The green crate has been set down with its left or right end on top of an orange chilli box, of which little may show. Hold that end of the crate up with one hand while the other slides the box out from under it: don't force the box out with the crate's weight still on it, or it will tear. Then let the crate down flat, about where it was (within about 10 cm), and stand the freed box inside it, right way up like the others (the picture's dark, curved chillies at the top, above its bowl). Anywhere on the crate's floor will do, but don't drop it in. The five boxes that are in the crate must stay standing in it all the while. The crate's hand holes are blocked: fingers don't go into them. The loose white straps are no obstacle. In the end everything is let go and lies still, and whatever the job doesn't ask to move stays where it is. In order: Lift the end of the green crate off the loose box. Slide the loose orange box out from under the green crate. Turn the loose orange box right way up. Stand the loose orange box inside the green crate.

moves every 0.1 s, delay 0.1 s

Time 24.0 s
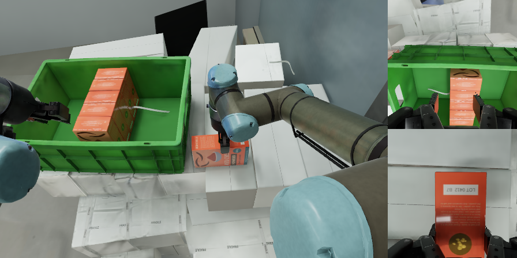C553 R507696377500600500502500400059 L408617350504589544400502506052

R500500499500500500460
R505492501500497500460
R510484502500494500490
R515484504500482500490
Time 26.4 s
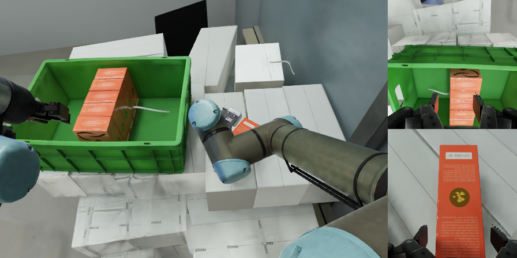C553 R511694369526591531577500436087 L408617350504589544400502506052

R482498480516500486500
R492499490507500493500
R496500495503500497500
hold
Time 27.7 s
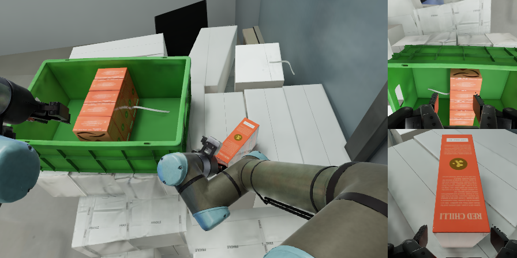C553 R505702363539579547577500436087 L408617350504589544400502506052

R500515499500500500460
R500506499500500500460
R499500500500500500460
R500499500500500500460
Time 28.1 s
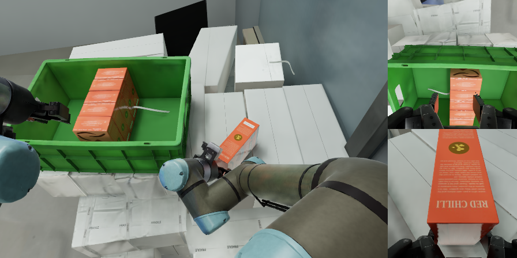C553 R505708362539579547577500436060 L408617350504589544400502506052

R500500500500500500460
R500500500500500500460
R500500500500500500460
hold
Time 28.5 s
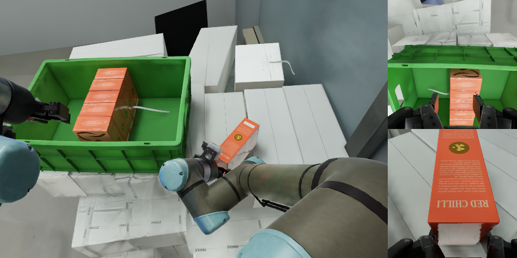C553 R505708362539579547577500436059 L408617350504589544400502506052

R500491500497500503490
R499482500493500505490
R499467500489500510490
R499460500487500512490
R499455500486500514490
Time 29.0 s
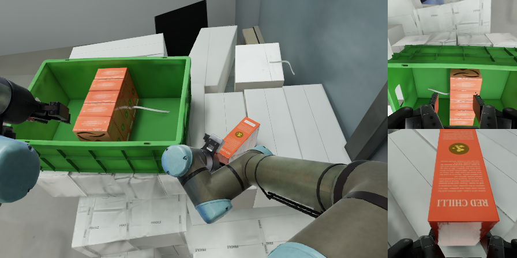C553 R505701362533586539577499436059 L408617350504589544400502506052

R499455500485500514490
R499455499485500514490
R499454499485500514490
R498455499485500514490
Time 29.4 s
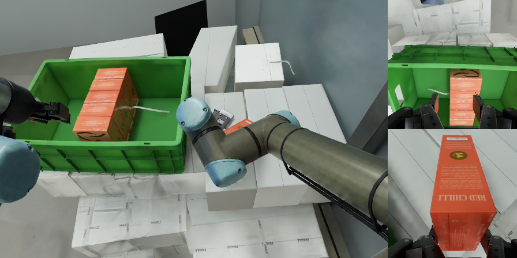C553 R505685361518596521577499436059 L408617350504589544400502506052

R499455500485500514490
R499462500488500512490
R500468500491500509490
R499482500495500505490
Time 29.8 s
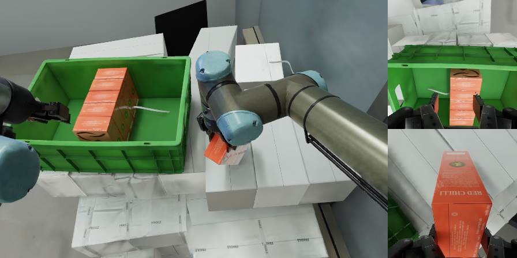C553 R504670361503600503577500436059 L408617350504589544400502506052

R500491501498500502490
hold
hold
hold
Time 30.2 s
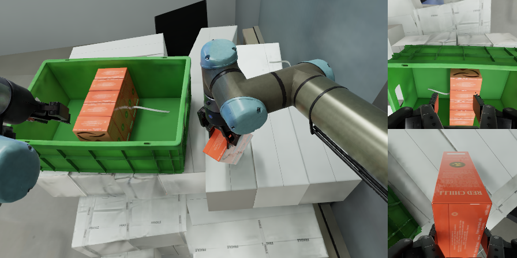C553 R504667361500600500577500436059 L408617350504589544400502506052

hold
R499489501499504502490
R497479501498507504490
R495457502497514508490
R493444503496518510490
R492430505496522512490
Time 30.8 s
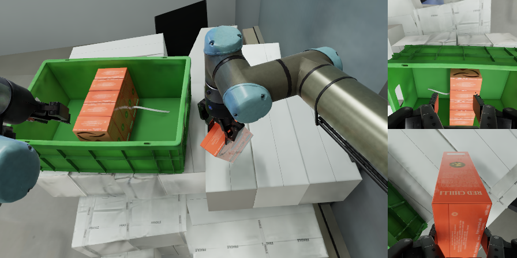C553 R503658362494600497570502428059 L408617350504589544400502506052

R492428504495523513490
R491426504495524513490
R490426505495524514490
R480431511495524513490
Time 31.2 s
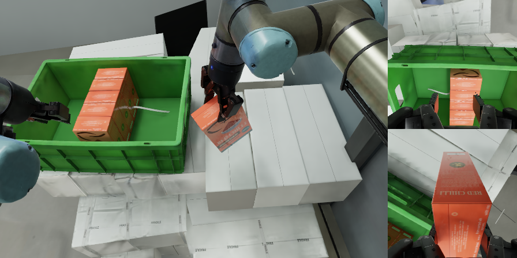C553 R500632363477597495545506411059 L408617350504589544400502506052

R472435516495523514490
R455453524495520511490
R445468529496517510490
R436487533497513507490
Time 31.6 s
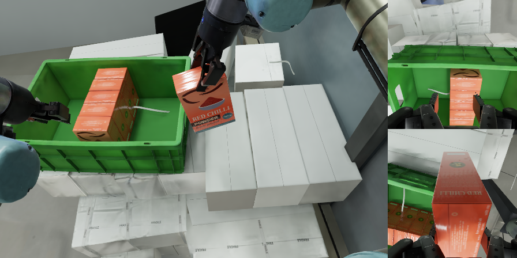C553 R488611369461592497519505402059 L408617350504589544400502506052

R436494535498511507490
R434501535498510506490
R435500536498510505490
R435506535497509505490
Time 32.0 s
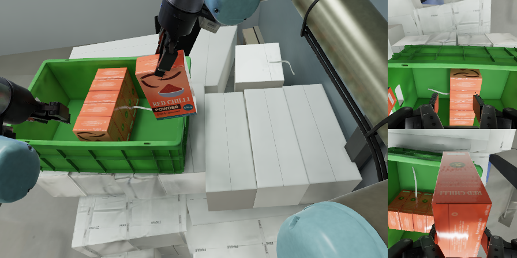C553 R465608381454589501504503400059 L408617350504589544400502506052

R437511534497508505490
R450531527498507504490
R461546521499506503490
R481562511499503502490
